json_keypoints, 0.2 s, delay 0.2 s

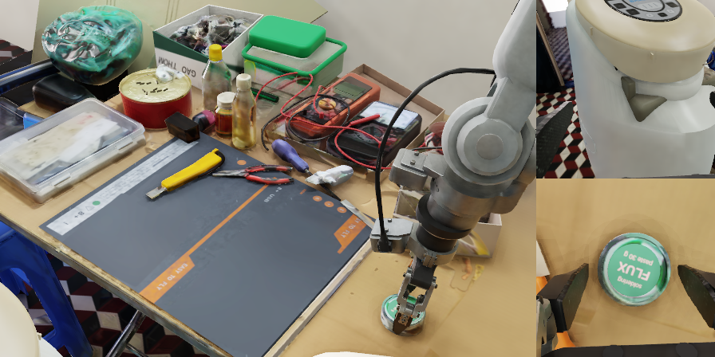R 287 -303 21, 13 3 -99, 18 -98 0, 75. L 419 221 179, 95 -12 -29, -13 -99 -2, 100. Camera 153 288 712, 40 -67 -63, -86 -52 0
{"right": {"points": [271.0, -306.5, 139.8, 278.4, -256.7, 21.1, 295.1, -350.0, 20.8]}, "left": {"points": [305.3, 235.1, 213.4, 411.8, 161.4, 177.8, 427.1, 280.8, 179.9]}}

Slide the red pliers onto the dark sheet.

{"right": {"points": [289.1, -318.9, 179.6, 296.8, -268.1, 61.1, 315.3, -361.9, 60.6]}}
